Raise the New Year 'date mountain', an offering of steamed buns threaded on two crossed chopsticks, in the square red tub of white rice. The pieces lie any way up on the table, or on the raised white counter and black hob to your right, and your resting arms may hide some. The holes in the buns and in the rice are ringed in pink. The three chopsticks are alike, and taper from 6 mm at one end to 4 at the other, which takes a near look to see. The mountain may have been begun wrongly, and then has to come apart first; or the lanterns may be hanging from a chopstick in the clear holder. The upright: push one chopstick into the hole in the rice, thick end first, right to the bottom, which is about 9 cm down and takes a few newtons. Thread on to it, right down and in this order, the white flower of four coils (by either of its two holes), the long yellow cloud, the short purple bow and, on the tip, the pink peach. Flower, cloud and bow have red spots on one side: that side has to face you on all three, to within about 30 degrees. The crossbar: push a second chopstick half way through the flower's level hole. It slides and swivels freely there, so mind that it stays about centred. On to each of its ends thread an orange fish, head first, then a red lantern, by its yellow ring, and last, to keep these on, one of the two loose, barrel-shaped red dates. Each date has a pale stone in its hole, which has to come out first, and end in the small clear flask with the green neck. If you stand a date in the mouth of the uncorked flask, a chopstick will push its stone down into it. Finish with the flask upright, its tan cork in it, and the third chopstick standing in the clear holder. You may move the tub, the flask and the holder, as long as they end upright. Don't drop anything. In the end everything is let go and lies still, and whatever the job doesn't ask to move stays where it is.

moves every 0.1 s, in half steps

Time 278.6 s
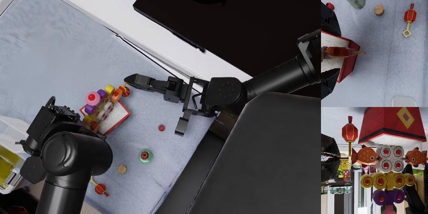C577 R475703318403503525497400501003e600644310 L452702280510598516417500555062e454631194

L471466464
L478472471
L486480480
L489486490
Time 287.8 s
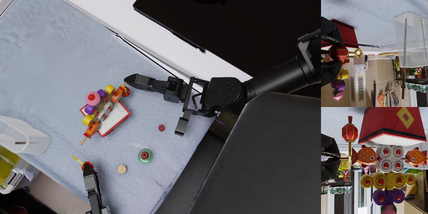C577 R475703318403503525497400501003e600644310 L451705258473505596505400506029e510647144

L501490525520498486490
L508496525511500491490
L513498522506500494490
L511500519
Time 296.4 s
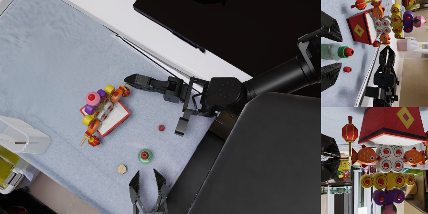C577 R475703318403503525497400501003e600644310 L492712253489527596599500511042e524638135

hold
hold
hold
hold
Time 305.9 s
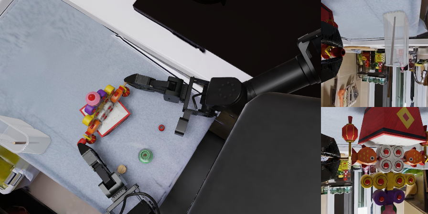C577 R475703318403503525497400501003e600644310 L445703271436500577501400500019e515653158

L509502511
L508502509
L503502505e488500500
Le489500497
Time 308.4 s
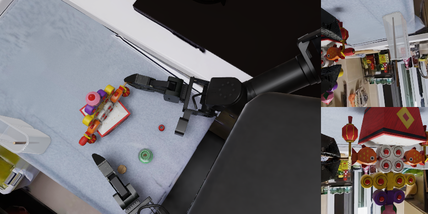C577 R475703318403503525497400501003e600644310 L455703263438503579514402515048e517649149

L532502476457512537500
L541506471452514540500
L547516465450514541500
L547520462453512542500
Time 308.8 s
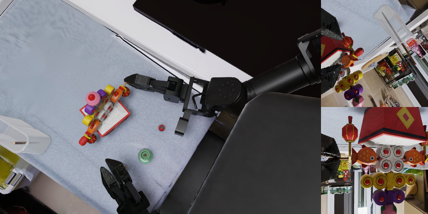C577 R475703318403503525497400501003e600644310 L463704258444513582545422544048e515645142

L549532461450512541500
L550540459450514541500
L543550458450514541500
L539562460448512542500
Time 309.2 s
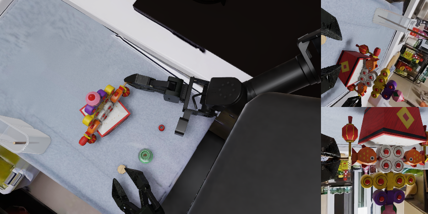C577 R475703318403503525497400501003e600644310 L473712250446525580570461560048e515642138

L530564468455512538500e514498501
L521564473461510532500
L508554479470504525500
L505542488480504517500
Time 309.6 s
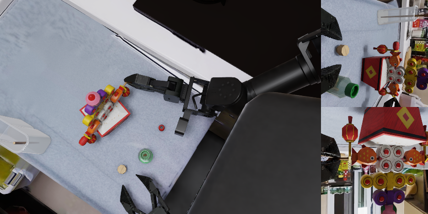C577 R475703318403503525497400501003e600644310 L478724246445533576580494560048e517643139

L499526494487502510500
L498516497492500507500
L499508498
L497504499
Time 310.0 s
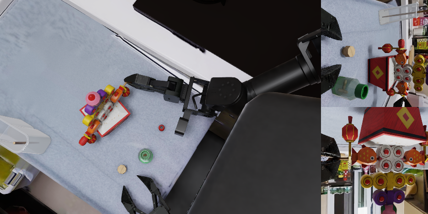C577 R475703318403503525497400501003e600644310 L478727245444534575580500560048e517644140

hold
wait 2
L492500507500502500500
L485502514
L475504524501502502500
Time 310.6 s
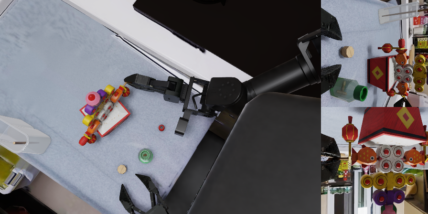C577 R475703318403503525497400501003e600644310 L476728247445534576581500559048e516645141

L471506534501502502500
L472510531
L477510528
L485508518
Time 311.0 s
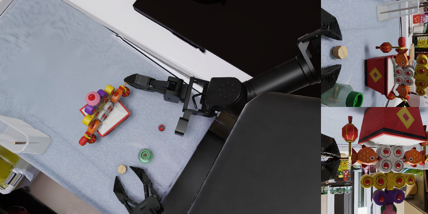C577 R475703318403503525497400501003e600644310 L472729253445534576581500558048e515647145

L491504512
L496504505
hold
hold
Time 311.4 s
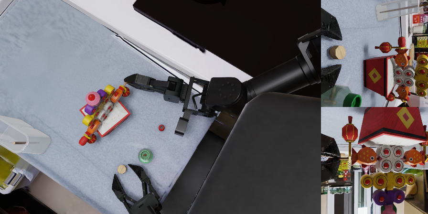C577 R475703318403503525497400501003e600644310 L471730254445534576581500558048e514648146

hold
L500502500500502500460
L500500500500502500460
L499500498500500500461
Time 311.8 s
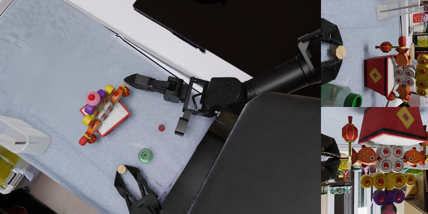C577 R475703318403503525497400501003e600644310 L471730254445534577582500558026e514648146

L500500500500500500475
L500500500500500500475
L500500500500500500475
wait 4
L500486500
L500474500
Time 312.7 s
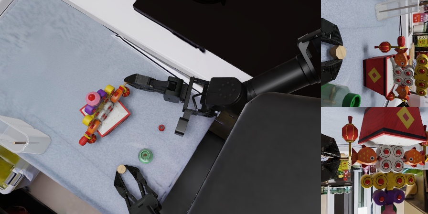C577 R475703318403503525497400501003e600644310 L471728254446534577582500558026e514647145

L502452499
L501436497
L509428504
L517430509
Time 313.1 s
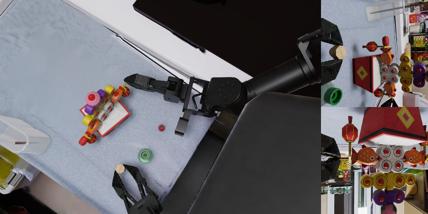C577 R475703318403503525497400501003e600644310 L472717254445534576581501558026e513643138

L531436517
L540440520
L553454527502498499490
L559466528
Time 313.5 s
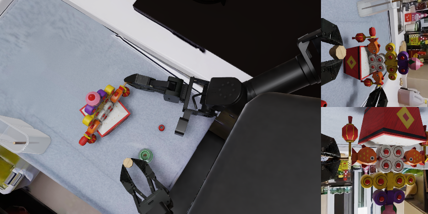C577 R475703318403503525497400501003e600644310 L480706259444534576581501559026e515640136

L560484530
L554494528
L536510518
L522520510
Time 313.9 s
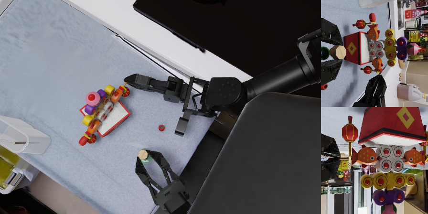C577 R475703318403503525497400501003e600644310 L489706263445534576581500559026e520642139

L507520503
L501514502
L498508501
hold
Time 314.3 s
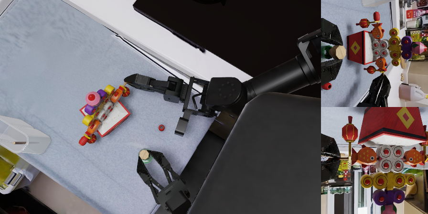C577 R475703318403503525497400501003e600644310 L490709264445534576581500559026e521643140

hold
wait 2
L502502499
L502504499
L502506499499500498490
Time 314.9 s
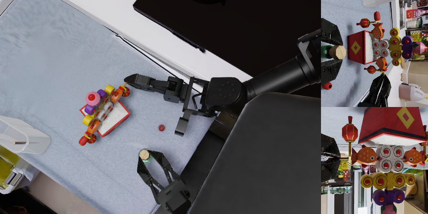C577 R475703318403503525497400501003e600644310 L490709263445534576581500559026e521644140

L502504499
L500506500
L500506500
L500506500
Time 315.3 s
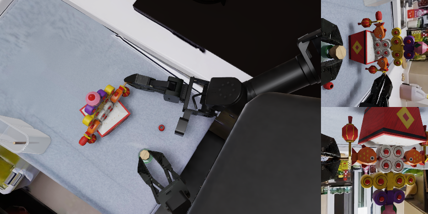C577 R475703318403503525497400501003e600644310 L490711263445534576581500559026e521644141

L500506500
L500506500
L500506500
L500510500
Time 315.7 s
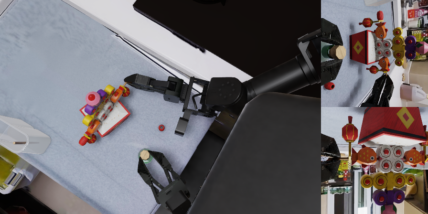C577 R475703318403503525497400501003e600644310 L490712263445534576581500559026e521644141

L500514500
L499512498
L500506500
hold
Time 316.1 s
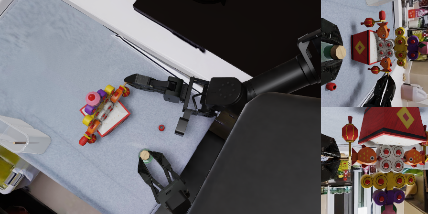C577 R475703318403503525497400501003e600644310 L490713263445534576581500559026e521645142

hold
hold
hold
hold
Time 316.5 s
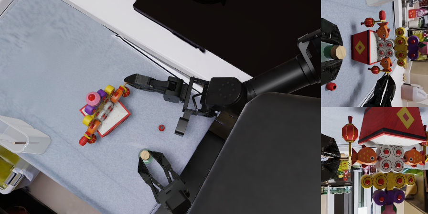C577 R475703318403503525497400501003e600644310 L490713264445534576581500559026e521645142

hold
R500500500500500500540 L500500500497500499514
R500500500500500500540 L500500500497500499514
R500500500500500500533 L499498498500500500512
R500500500500500500515 L500502496500500500505
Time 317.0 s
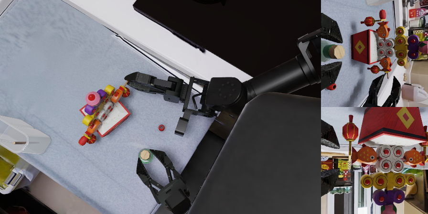C577 R475703318403503525497400501040e600644310 L490713264445535576581500559038e521645142

L500502496
hold
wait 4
R512500497 L506496490
R526500494 L514492480
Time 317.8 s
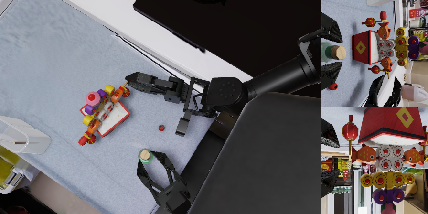C577 R476703317403502525498400501042e601643310 L491713262445535576581500559038e521644141

R541502490 L528482465
R547502489497502499500 L537476452
R541508483482508497500 L539480456
R535516477470512492500 L532484464
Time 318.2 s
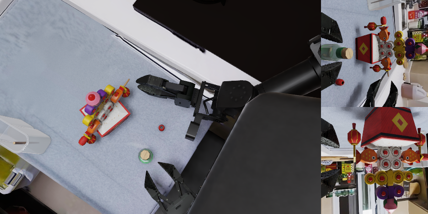C577 R484704314404506528496400509042e607641309 L497709254445535576581500559038e522639135

R533520466454518490500 L520486479
R538526461443522487500 L512492486
R538524454439524487500 L506494494
R539524456439526487500 L503498498
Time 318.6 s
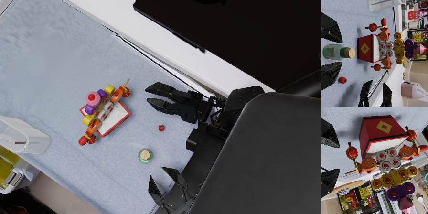C577 R491710307411528536492413549042e614640303 L499708251445536576581500559038e522637133

R538524454439526487500
R538526454438526486500
R538524454438526486500
R539522456439526487500
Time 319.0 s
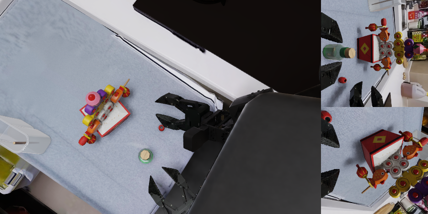C577 R499716297422554533497445583042e620638296 L499708251445535576581500559038e522637133

R539524456439526487500
R540524458441526486500
R534520463449522488500
R528516469454520490500
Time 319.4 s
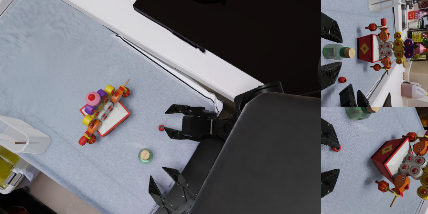C577 R506721288433571519509483598042e624636289 L499708251445535576581500559038e522637133

R522514478465516493500
R515508486476512495500
R513506490485508495500
R506502494491504496500
